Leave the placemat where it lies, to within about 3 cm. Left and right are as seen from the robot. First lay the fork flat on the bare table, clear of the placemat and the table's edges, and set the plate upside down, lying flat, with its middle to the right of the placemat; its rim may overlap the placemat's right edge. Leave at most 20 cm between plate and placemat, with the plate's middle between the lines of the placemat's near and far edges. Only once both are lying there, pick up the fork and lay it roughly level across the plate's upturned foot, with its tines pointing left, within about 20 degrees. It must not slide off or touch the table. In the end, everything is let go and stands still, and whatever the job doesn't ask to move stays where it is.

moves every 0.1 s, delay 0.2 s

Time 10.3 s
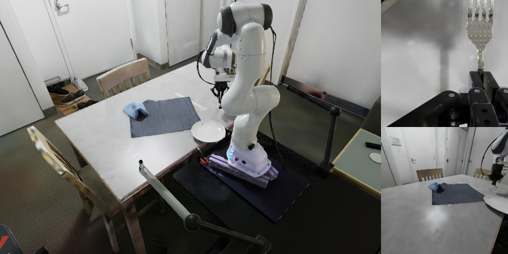C540 R550727580498595470400498501008e557581515

R585514542494541500492e538533538
R558511527495529500492e528525527
R526508515496517500492e514516516
R503504508497508500492
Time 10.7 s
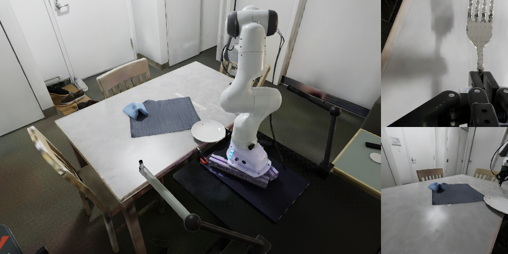C540 R578730596483594471411498546008e566589527

R494501503497504499492
R494499501497503499492
R496498499497503499492
R499499498498503500492
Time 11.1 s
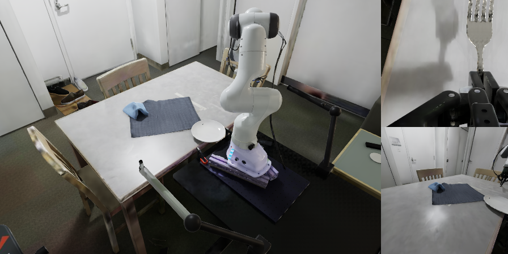C540 R582732599480594471415498553008e569592530

R501500498
R502500499
R502500499
hold
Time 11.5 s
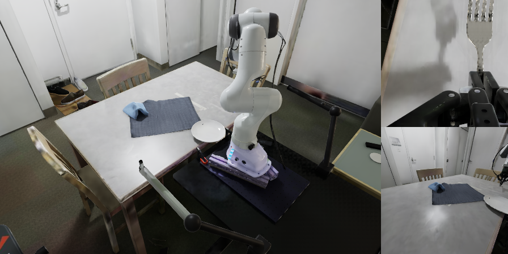C540 R581731599480593470417500555008e569592530

hold
hold
hold
hold
